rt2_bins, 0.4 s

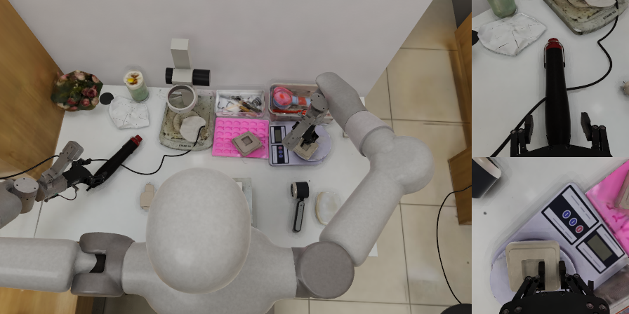R 456 -260 73, -17 12 -98, 59 81 0, 18. L 319 416 93, 56 -41 -72, -59 -81 0, 65. Camera -46 -40 1261, 34 0 -94, 4 -100 1

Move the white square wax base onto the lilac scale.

0 128 128 121 128 128 128 255 128 128 128 128 128 128 16
